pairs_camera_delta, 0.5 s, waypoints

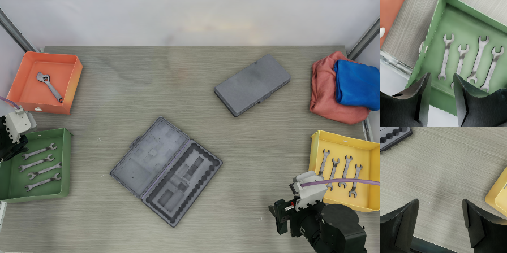R 235 189 690, -26 -43 86, 94 -33 12, 61. L -472 47 795, 38 -4 92, 51 84 -18, 32. Camera 863, 0 -37 -93

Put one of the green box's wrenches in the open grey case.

R: position x=-2 y=+6 z=+14 rotation rx=-2.5 ry=-0.1 rz=-1.3 grip=+1 | L: position x=-21 y=+20 z=+52 rotation rx=-2.2 ry=+2.9 rz=+3.4 grip=-1
